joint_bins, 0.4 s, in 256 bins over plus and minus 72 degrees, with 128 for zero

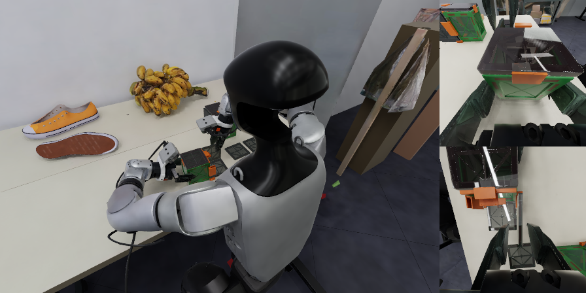R joints -89 -54 73 -1 45 55 52, 304 -77 74, 5 35 -94, 98 -18 -2, 30. L joints -55 48 -60 31 -47 -14 -69, 285 39 44, -11 -90 -42, -99 12 0, 73. Camera -175 232 572, 62 -43 -66, -57 -83 0

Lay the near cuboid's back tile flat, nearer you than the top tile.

126 131 131 136 124 121 134 0 128 128 128 128 128 128 128 187
